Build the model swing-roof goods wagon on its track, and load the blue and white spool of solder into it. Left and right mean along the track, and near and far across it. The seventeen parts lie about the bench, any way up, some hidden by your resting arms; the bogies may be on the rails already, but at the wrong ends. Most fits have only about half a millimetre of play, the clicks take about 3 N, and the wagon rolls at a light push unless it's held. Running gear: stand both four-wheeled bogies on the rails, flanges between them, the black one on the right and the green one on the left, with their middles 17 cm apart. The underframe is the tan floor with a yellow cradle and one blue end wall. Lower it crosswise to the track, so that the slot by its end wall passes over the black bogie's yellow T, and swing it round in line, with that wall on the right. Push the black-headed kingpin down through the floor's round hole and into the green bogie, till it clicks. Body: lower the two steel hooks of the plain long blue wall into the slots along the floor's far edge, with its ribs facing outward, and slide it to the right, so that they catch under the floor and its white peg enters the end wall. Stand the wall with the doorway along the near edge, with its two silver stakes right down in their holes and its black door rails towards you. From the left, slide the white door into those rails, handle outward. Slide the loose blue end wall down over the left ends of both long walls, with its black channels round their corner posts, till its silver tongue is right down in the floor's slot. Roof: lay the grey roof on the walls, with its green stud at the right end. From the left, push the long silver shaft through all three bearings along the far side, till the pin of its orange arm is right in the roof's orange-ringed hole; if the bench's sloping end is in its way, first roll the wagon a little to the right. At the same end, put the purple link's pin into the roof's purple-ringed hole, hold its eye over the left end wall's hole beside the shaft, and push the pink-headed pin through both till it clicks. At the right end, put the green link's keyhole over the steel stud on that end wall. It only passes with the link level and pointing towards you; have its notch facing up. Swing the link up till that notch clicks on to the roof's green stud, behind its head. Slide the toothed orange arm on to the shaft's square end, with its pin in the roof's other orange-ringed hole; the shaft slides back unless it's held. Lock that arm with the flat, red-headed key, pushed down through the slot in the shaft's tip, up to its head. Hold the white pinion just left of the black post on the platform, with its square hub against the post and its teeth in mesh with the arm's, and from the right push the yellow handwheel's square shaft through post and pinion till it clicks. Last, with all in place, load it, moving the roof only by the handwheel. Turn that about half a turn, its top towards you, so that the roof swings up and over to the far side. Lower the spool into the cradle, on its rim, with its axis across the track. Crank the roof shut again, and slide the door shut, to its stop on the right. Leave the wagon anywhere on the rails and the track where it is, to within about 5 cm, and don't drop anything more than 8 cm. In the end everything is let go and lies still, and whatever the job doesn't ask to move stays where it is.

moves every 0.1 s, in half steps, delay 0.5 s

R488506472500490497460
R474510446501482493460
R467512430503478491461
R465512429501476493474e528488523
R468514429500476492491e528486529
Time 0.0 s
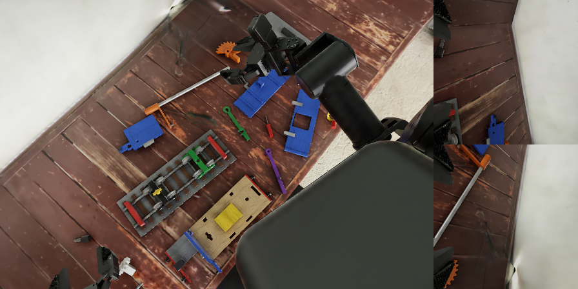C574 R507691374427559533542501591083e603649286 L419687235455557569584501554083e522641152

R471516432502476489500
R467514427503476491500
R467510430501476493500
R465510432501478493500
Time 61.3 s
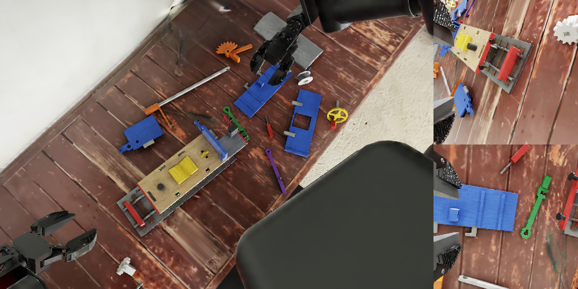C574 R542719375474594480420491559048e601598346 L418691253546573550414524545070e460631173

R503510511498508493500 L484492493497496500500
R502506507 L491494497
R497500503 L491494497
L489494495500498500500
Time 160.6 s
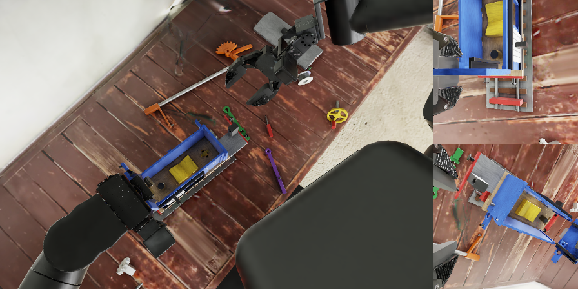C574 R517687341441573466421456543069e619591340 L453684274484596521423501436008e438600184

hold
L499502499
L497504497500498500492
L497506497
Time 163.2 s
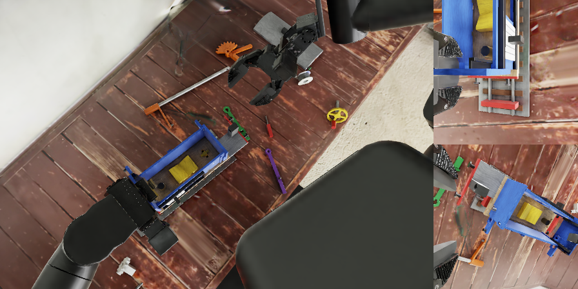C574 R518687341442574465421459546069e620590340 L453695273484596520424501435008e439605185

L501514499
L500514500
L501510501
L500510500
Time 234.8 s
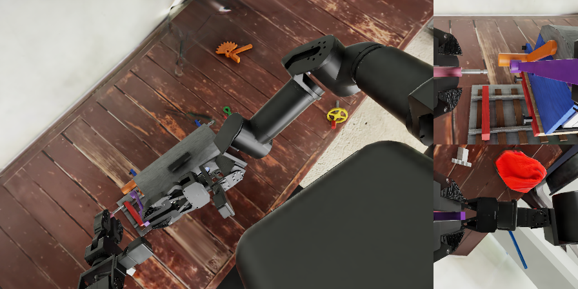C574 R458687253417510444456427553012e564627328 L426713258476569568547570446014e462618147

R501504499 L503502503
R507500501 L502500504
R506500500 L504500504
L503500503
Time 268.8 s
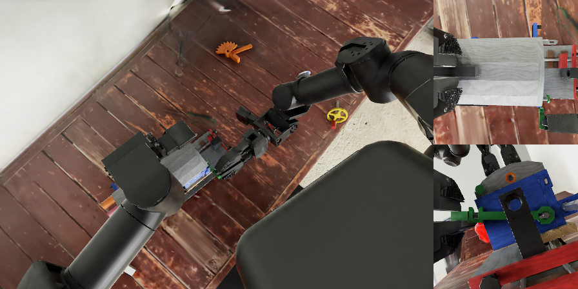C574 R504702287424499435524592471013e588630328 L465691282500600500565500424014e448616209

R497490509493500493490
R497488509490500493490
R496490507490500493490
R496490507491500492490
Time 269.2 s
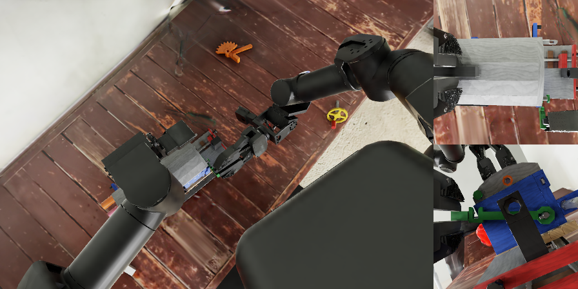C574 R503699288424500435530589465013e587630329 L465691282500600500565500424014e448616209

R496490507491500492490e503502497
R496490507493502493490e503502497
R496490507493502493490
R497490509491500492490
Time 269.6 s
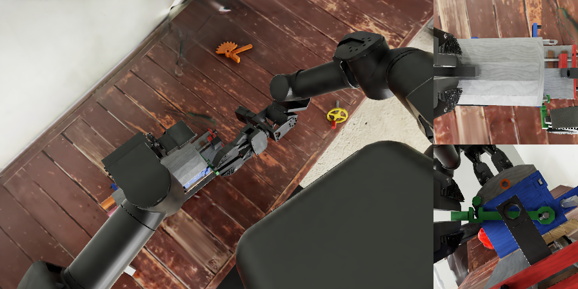C574 R503697289425499434534585459014e586629330 L465691282500600500565500424014e448616209

R499492507494500495490
R497492506493502496490
R496490507490500493490
R496492507493500493490
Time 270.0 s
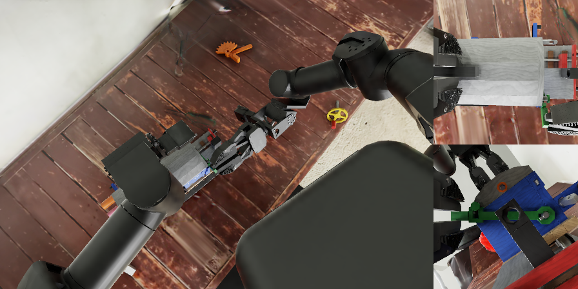C574 R502695290424499435539580455014e585629329 L465691282500600500565500424014e448616209

R496492507494500495490
R497490509491500492490
R496492507493500493490
R499496504
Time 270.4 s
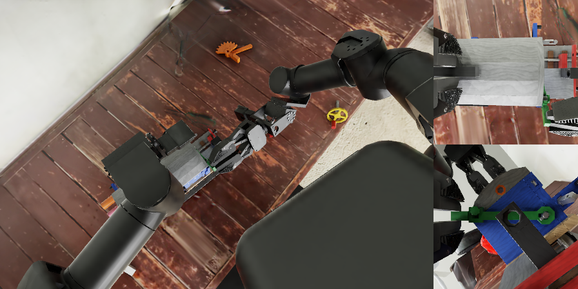C574 R501693291424499435542576450014e584629330 L465691282500600500565500424014e448616209

hold
hold
hold
R500498503499502501518 L501500499500500500518
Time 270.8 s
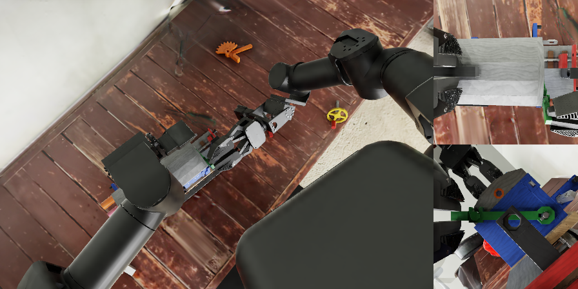C574 R500692293425500434546571447013e582629330 L465691282500600500565500424014e448616209

R501500501499500501518 L500500500500500500518
R501502501500500500515 L500500500500500500515
R500502500501500499506 L500498500500500500507
hold
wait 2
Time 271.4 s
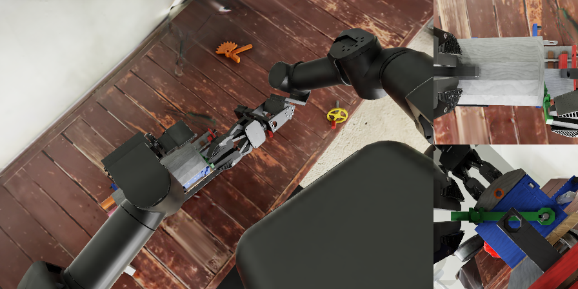C574 R500691293424498435545571446023e582629330 L464691282500600500565500424024e448616209

hold
hold
R523496519 L500470500
R546490538 L500440500
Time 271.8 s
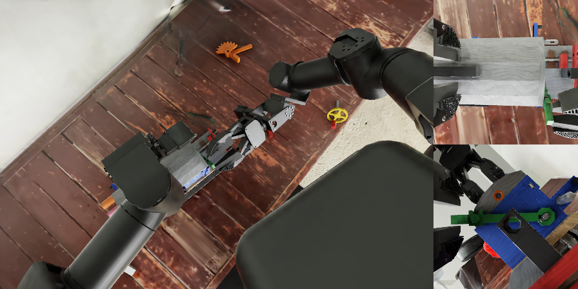C574 R500691293424499435546571446029e582629330 L464691282500600500565500424031e448616209

R537490540 L496446507
R520498546510500498509 L470468494506502497469
R519506559518496495509 L447478478508502491469
R516508567521498495507 L440480476510498490478
R510512562521498495500 L444490478510498490500
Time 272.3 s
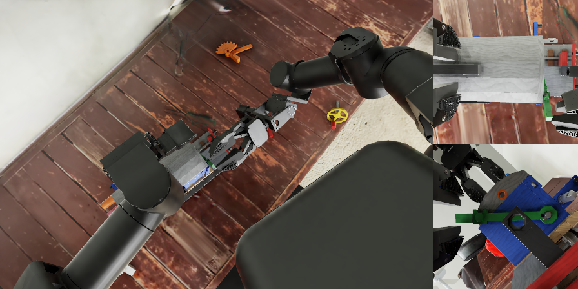C574 R505691296425499434546570446029e583628331 L465685281501600500565499424031e447614208

R506516558522496494500 L440498476511498488500e491494428
R505516565524496492500 L431502471510498487500
R503510544515498495500 L453498480507498493500
R504510542515498495500 L454500482507496493500
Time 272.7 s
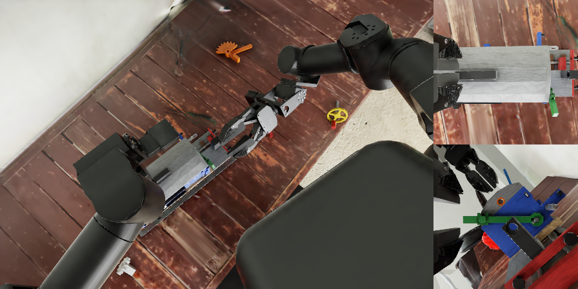C574 R509691306426508434549574454037e584624334 L456680278505600504564500423000e443611200

R509518549521496492500 L447502478508500488500
R505518565525496494500 L424502470510496487500
R503510541517498497500e485480513 L454500482507496493500
R500508544518498495500 L457512482505498494500
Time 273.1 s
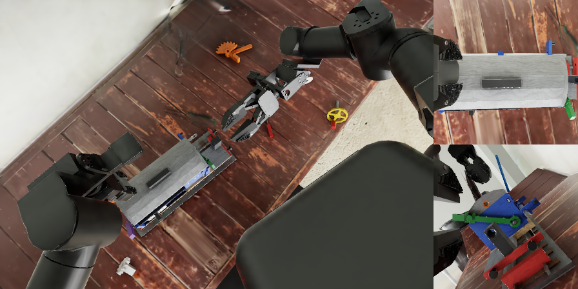C574 R511695317428520434553578466037e583620337 L445679274512599511565500424000e442610187

R513522553525492491500 L453524480508502491500
R507516559524496492500 L444524475507496493500
R502514559525496494500 L460532481504496493500
R506518566529494492500 L468546487504500493500
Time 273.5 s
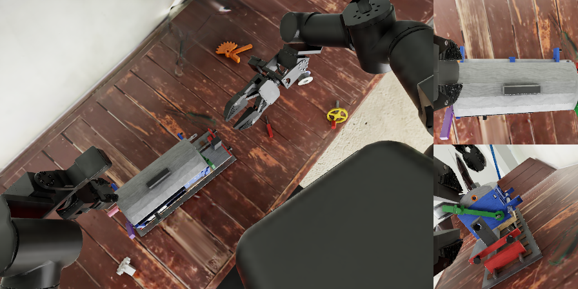C574 R511698327430532436557579478037e581617339 L435679269519597516565500424000e442608179

R503512558522496494500 L476542488503500494500
R505512556522496494500 L481540491504498496500
R506520563529494492500 L480544495504498496500
R503512552524496495500 L486538492
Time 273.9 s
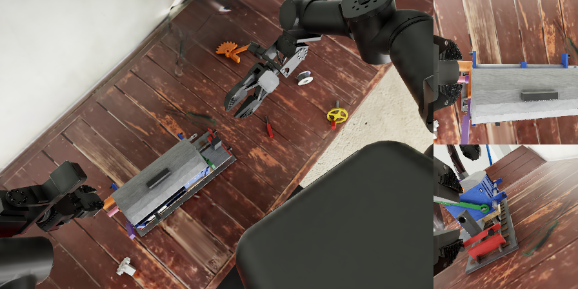C574 R514702336436547440563578494037e579613342 L426684266525595521564500423000e442608175

R503510549522496494500 L489536495503500497500
R505518559531494491500 L487540496
R500508547522496494500 L491532492
R500506544521494495500 L494530495500500497500e510520512
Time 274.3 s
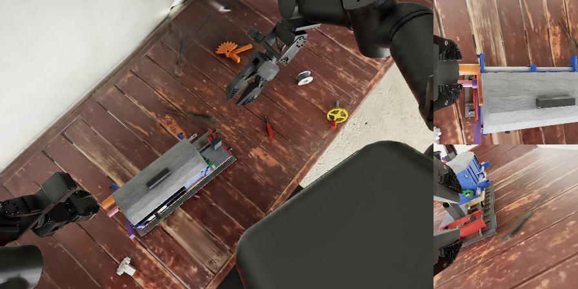C574 R516706349441562448567573512037e578610343 L421692264528593524564500424000e443610176

R503516558531492491500 L490534496503500497500e510522518
R505518568536492490500 L487540493
R505516565536492490500 L487536493503498497500
R502514559536492490500 L490530496
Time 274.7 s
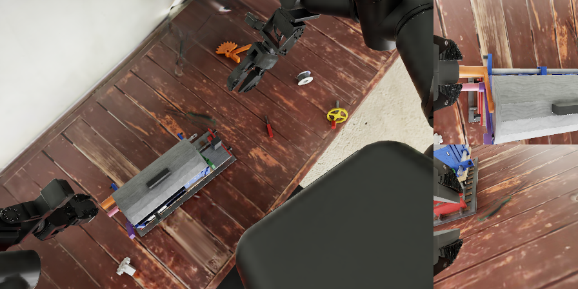C574 R517710360447574458571566526037e580606345 L419699263529592525565500424000e444613178

R500512558536492490500 L491528495500500497500
R502510551535492492500 L491526497
R499510545534492490500e524504498 L491526497501500499500
R500510541534492490500e523508496 L494516500
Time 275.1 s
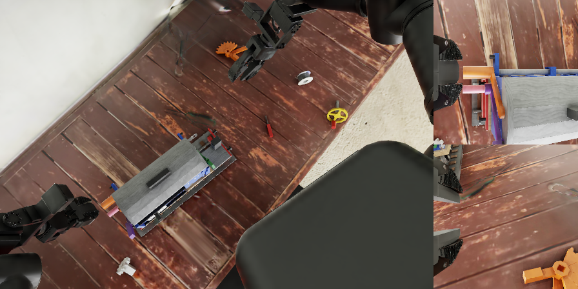C574 R520714373456586475574551544037e583603346 L416705262530591526564501424000e445616181

R495510534531494493500 L499506499
R501510531529492492500
R502508524527494492500
R502506510517496494500
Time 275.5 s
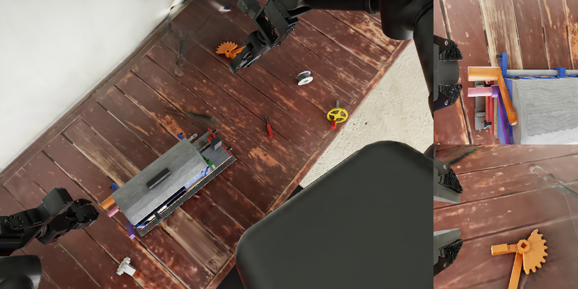C574 R522718385465594498574529560037e587602347 L415710261532591527564500423000e446618185

R503506508514496494500
R503506514515496495500
R502506510514496497500
R502506504508498497500
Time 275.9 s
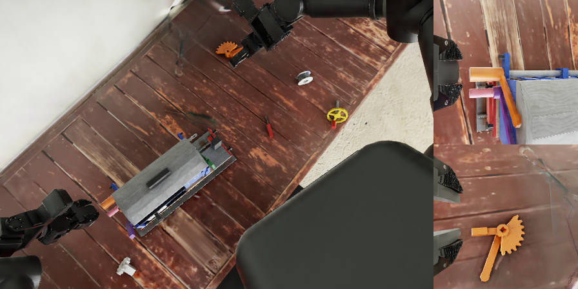C574 R521719393470594518573511568037e590603346 L414711261532591527564500424000e446618186

R503504506510498495500
R503504511513498495500
R499508507513496495500
R499506504508496497500
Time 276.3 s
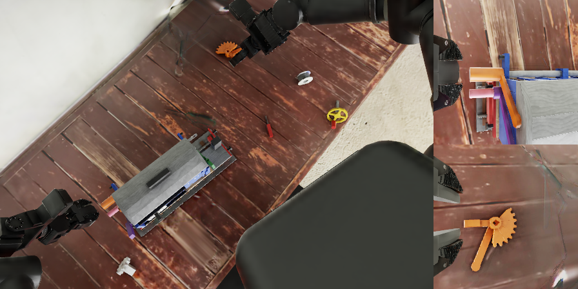C574 R522720396472592527571501570037e591603346 L414711261532591527564500424000e446618186

R497504497
hold
hold
hold
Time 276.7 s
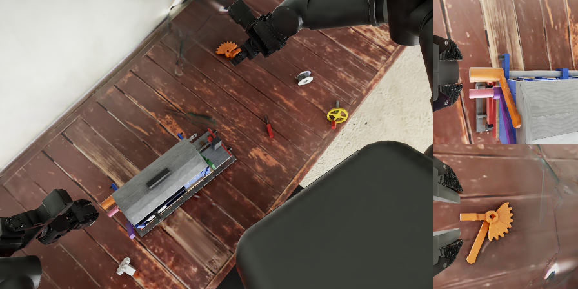C574 R523721399475591535570492571037e591604346 L414711261532591527564500424000e446618186

hold
R494518503
R492532509
R496534510
R500526514
R500516511
R499514507
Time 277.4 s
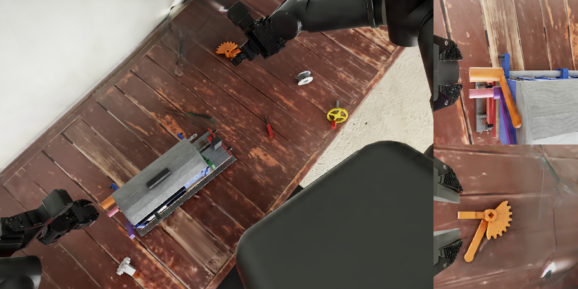C574 R522722399475590535569491572037e589606345 L414711261532591527564500424000e446618186

R500514508
R499514507
R499512507
R499514507
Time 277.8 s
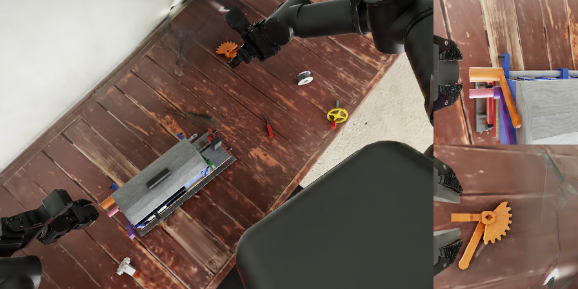C574 R520728400475590535569492572037e584609344 L414711261532591527564500424000e446618186

R500512506
R502506504500502500462
R502502504501502501462
R501500501500502500472
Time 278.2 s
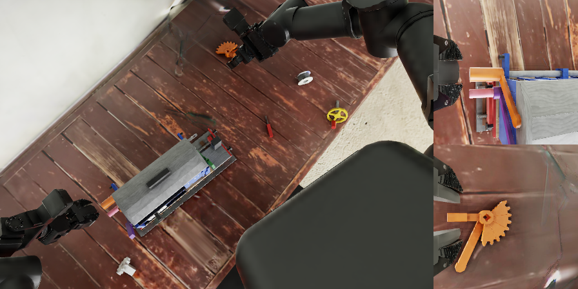C574 R520730402475590535569491572037e581611343 L414711261532591527564500424000e446618186

R501500499500500500489
R500500500500500500489
R500500500500500500489
hold
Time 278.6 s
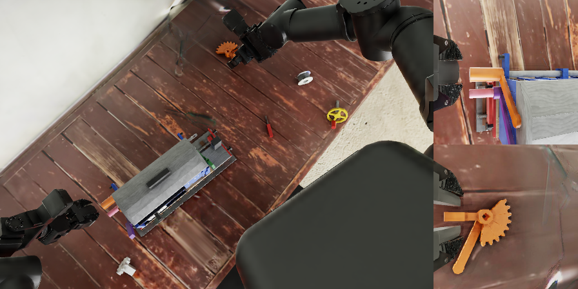C574 R520732402475590536569491571012e580612342 L414711261532591527564500424000e446618186

hold
R498466493497504500490
R494432486494506500490
R472432471487512499490
R457454449479520499490
R463476457483514501490
R471476464484516499490
R470474453479522496490
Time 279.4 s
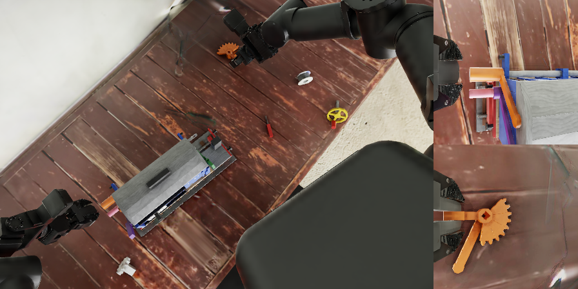C574 R521727400477591534572492569012e582610343 L414711261532591527564500424000e446618186

R469478466486514500490
R472478468486516500490e486510495
R473478453479524496490
R473484464484516499490
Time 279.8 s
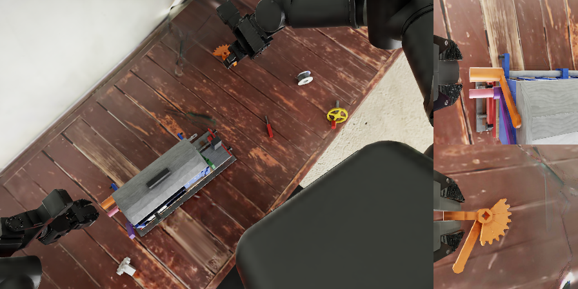C574 R516721391483596523580499560012e582606345 L414711261532591527564500424000e446618186

R476484467484516499490
R479482455477526495490
R467478444473526497490
R469480449473526497490
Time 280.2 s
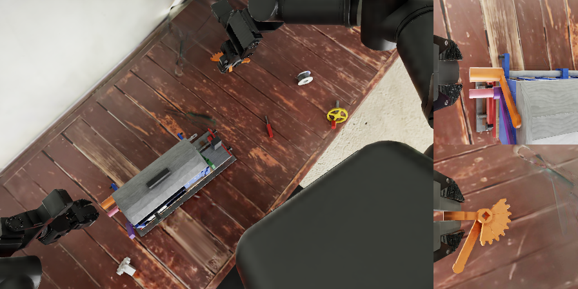C574 R510717381488599511588506547012e579607345 L414711261532591527564500424000e446618186

R475482454474528495490
R475482454474528495490
R476482455474528495490
R476484458474528495490
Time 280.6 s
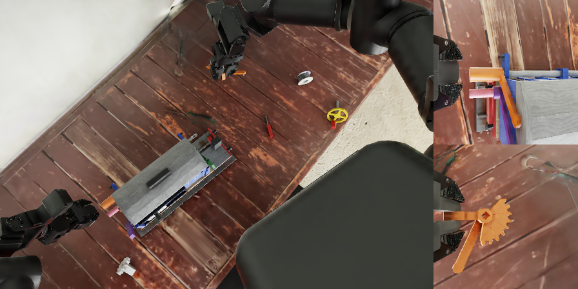C574 R505713370490599497594510532012e574609343 L414711261532591527564500424000e446618186

R478486460473528497490e490528482
R479486461473528497490e494532480
R479486461470530497490
R479484464473528497490
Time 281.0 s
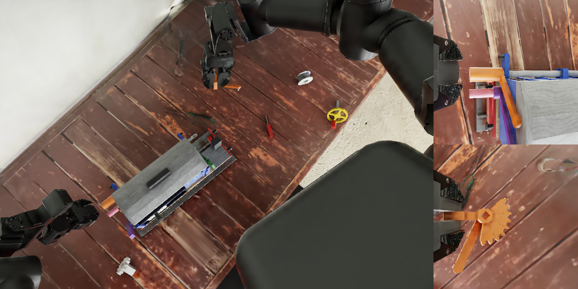C574 R500709360492597479599511510012e571612341 L414711261532591527564500424000e446618186

R481488468474528495490
R482488467472528495490e499532477
R483488468472528495490e498536473
R482488472472530498490
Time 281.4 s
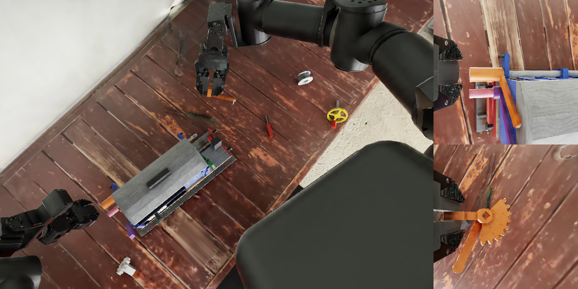C574 R495706351489592461599507488012e569616338 L414711261532591527564500424000e446618186

R485488478473528497490
R485488475473528497490
R487490476472528495490
R489490479470528497490
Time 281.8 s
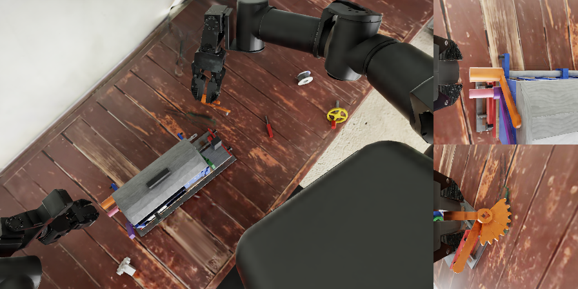C574 R492704344483583447595499468012e568621335 L414711261532591527564500424000e446618186

R487490485472530498490
R493494487472530495490
R490492488472528495490
R490490490472528498490
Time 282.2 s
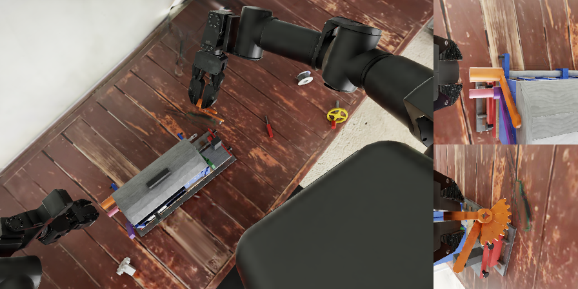C574 R489702339474572436586487451012e569626331 L414711261532591527564500424000e446618186

R493492490472528498490
R497496489470528497490
R501504484477520498490
R509512481484514499490
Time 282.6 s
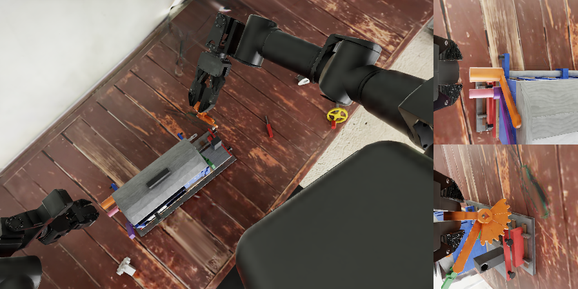C574 R487700336462559429574473438012e570631326 L414711261532591527564500424000e446618186

R507508487490506499490
R507510490
R505508491
R505508491
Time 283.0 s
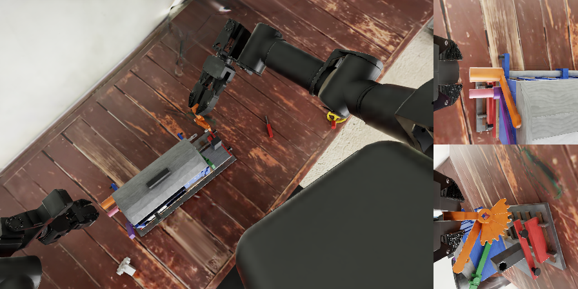C574 R487700334449548428560460431012e572635322 L414711261532591527564500424000e446618186

R505508491
R504508493
R504508493
R503506494
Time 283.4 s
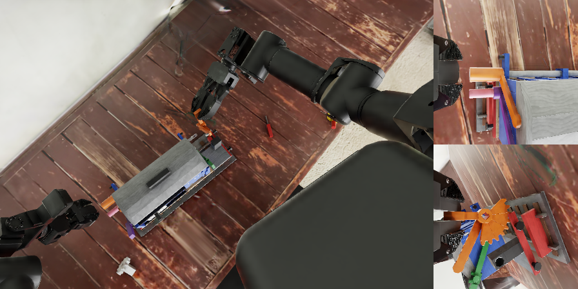C574 R488703331448545428558457431012e574638319 L414711261532591527564500424000e446618186

R498502496
R494500495
R493498496
R496498499e495506490
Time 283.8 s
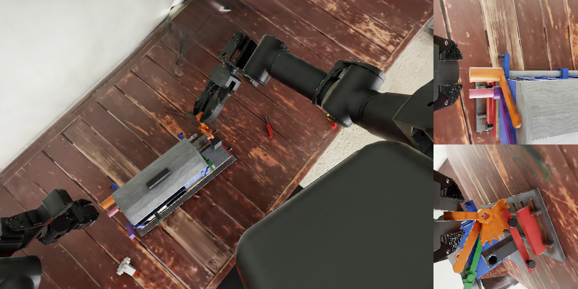C574 R490705330448545427558457431012e574638318 L414711261532591527564500424000e446618186

Re497506492
R497496500
hold
hold
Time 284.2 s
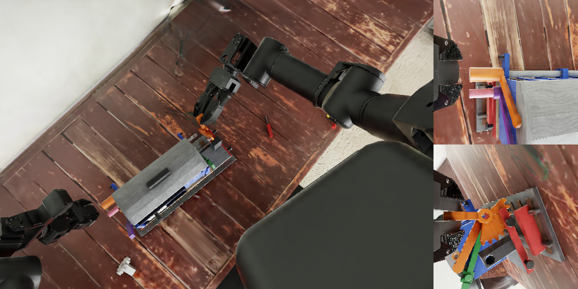C574 R489705329448545427558457431012e574639317 L414711261532591527564500424000e446618186

hold
hold
L506508503
L510512504
